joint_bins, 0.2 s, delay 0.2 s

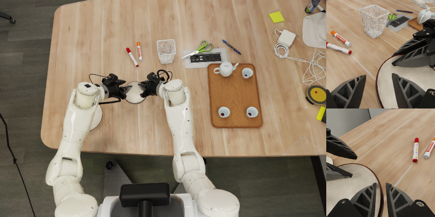R joints -55 -101 89 -65 -30 41 53, 596 43 118, 48 65 -59, 70 -69 -19, 11. L joints 53 -62 -63 -74 -19 45 -41, 590 114 138, 49 -60 -63, -70 -70 13, 40. Camera 32 -44 1266, 36 -1 -93, -4 -100 0

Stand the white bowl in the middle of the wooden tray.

122 131 131 118 128 131 128 0 132 138 122 115 124 136 124 114
